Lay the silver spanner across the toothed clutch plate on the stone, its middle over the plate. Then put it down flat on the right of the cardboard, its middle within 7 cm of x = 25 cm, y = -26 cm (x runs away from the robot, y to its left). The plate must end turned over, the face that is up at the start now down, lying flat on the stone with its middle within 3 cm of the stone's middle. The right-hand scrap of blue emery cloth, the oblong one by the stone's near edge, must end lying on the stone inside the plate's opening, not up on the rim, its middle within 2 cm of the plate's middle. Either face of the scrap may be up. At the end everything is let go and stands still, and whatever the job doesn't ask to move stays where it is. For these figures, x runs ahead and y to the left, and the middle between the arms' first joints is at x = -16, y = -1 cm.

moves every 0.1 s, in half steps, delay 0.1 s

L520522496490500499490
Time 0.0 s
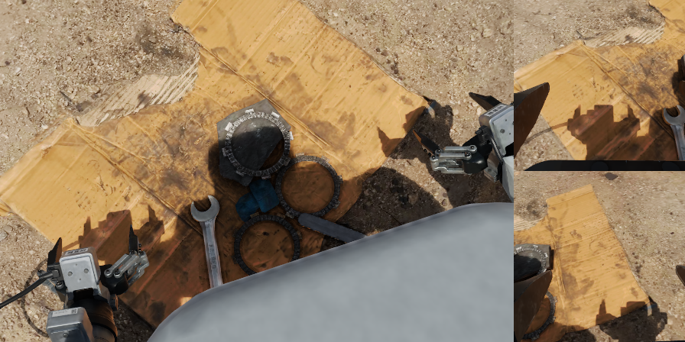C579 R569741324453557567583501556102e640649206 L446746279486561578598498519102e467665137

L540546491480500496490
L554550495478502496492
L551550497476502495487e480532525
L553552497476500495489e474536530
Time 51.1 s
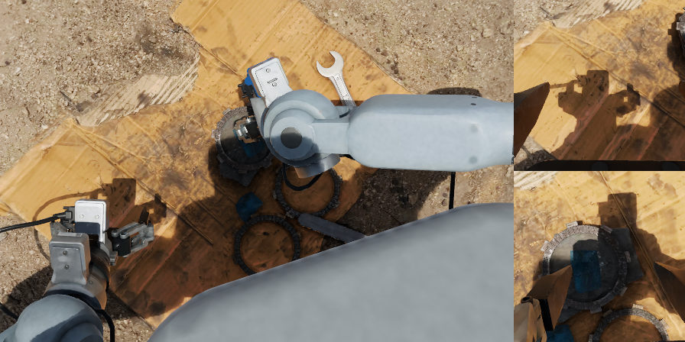C579 R508771331485593533590498544081e605674296 L449759291501577564600500498101e392652190

R550418513501500502520
R528446511502500501513
R507478504
R498496499
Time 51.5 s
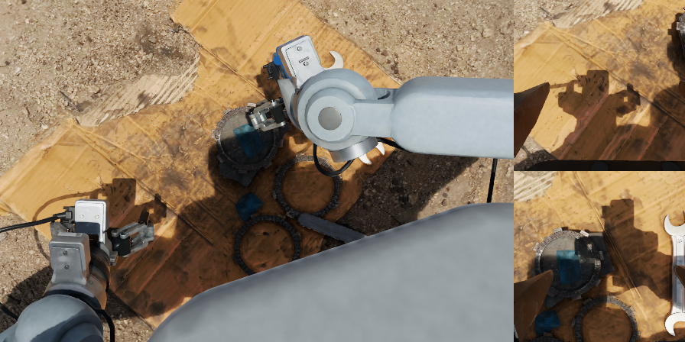C579 R514761333485593533590499544101e613668296 L449759291501577564600500498101e392652190

hold
hold
hold
hold
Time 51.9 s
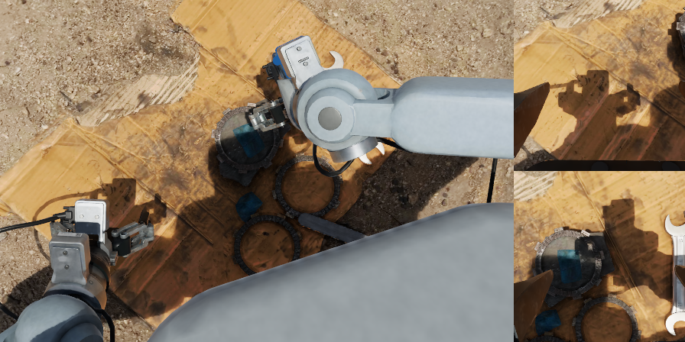C579 R514761333485593533590499545101e613668297 L449759291501577564600500498101e392652190

hold
hold
hold
hold
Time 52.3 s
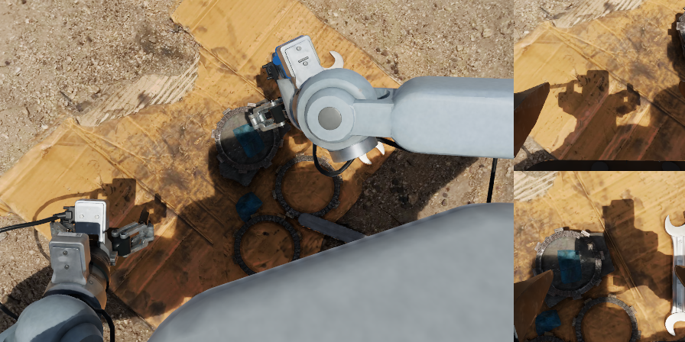C579 R514761333485593533590499545101e613668297 L449759291501577564600500498101e392652190

hold
hold
hold
hold
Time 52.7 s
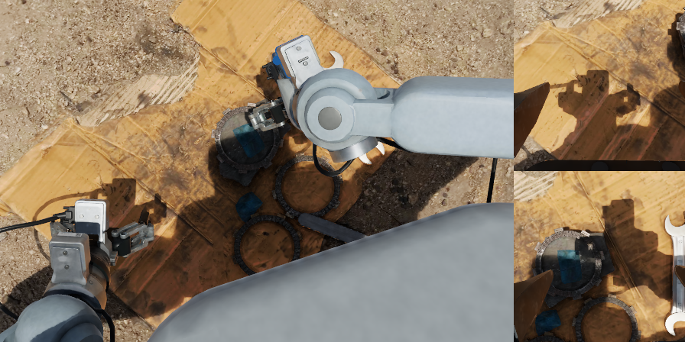C579 R514761333485593533590499545101e613668297 L449759291501577564600500498101e392652190

done
